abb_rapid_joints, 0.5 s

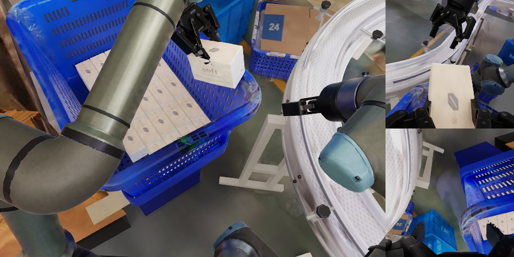R joints 48 -124 109 -90 -61 -54, 396 -235 416, 48 22 -85, -30 95 8, 88. L joints 69 -71 54 -56 -137 -76, 496 -24 472, -46 -61 -65, -85 50 14, 54. Camera 13 4 987, 48 2 -88, 4 -100 0
T_ROB_R: MoveAbsJ [47.5,-123.9,108.9,-89.8,-61.2,-53.9], vmax, fine, tool0;
T_ROB_R: g_MoveTo 87.6;
T_ROB_L: MoveAbsJ [69.1,-70.7,54.4,-55.8,-137.1,-75.6], vmax, fine, tool0;
T_ROB_L: g_MoveTo 54.2;

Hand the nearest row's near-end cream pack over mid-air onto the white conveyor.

T_ROB_R: MoveAbsJ [52.3,-116.1,105.3,-78.0,-42.6,-83.0], vmax, fine, tool0;
T_ROB_L: g_MoveTo 35.6;
